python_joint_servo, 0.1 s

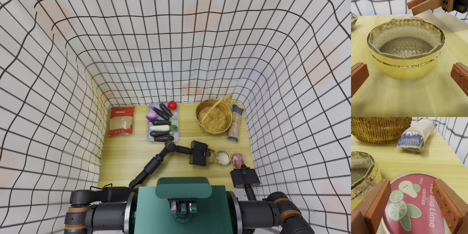R joints 56 -117 -62 -134 -109 -42 102, 253 -367 44, 94 6 -34, 7 -100 1, 36. L joints -104 -119 132 -76 142 -62 -115, 290 -209 35, -13 -91 -39, -99 15 0, 71. Camera 68 19 1155, 41 0 -91, -1 -100 -1
right.servo_j([0.981, -2.039, -1.087, -2.345, -1.911, -0.740, 1.779])
right.gripper.move(0.036)
left.servo_j([-1.823, -2.085, 2.311, -1.335, 2.473, -1.086, -2.004])
left.gripper.move(0.071)

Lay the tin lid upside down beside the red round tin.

right.servo_j([0.985, -2.045, -1.087, -2.341, -1.916, -0.736, 1.778])
left.gripper.move(0.072)
